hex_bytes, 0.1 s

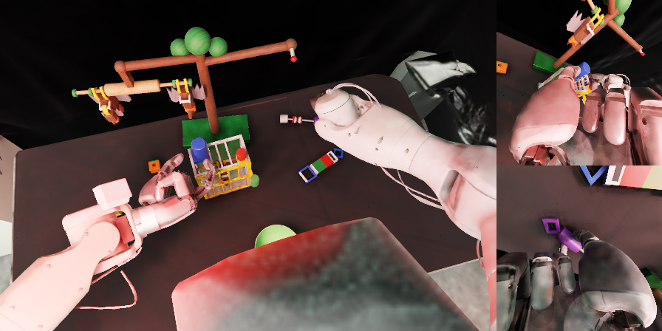R 219 791 448, 25 97 -2, -11 1 -99, 23, tips -43 -82 196, -40 -112 197, -23 -78 100, -3 -80 92, 15 -86 82. L -114 566 233, 21 3 98, 98 -4 -21, 43, tips -47 76 196, -45 127 198, -19 78 98, 0 79 93, 19 85 82. Camera 806, 0 93 36, 100 0 0

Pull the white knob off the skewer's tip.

8007FC800800800800FFF800800800800800800800800800800800800800800800800800800800800800846800800800800800800800800800800800800800800800
